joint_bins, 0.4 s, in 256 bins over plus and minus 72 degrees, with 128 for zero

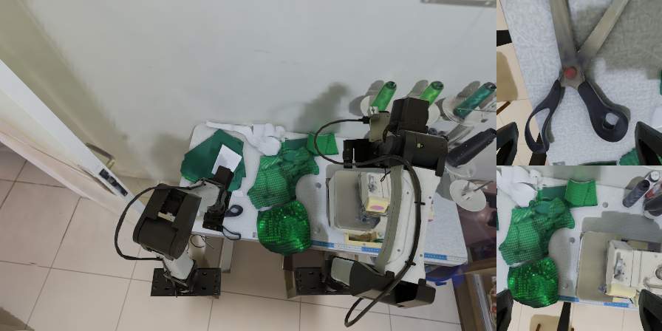R joints -14 77 99 -84 -5 -12, 273 -270 420, 47 -2 -88, 0 -100 2, 98. L joints -21 98 39 -29 0 -98, 227 132 72, 3 -1 -100, 97 -22 4, 94. Camera -81 30 1048, 46 0 -89, -1 -100 0

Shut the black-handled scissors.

128 128 128 128 128 128 255 128 128 128 128 128 128 242
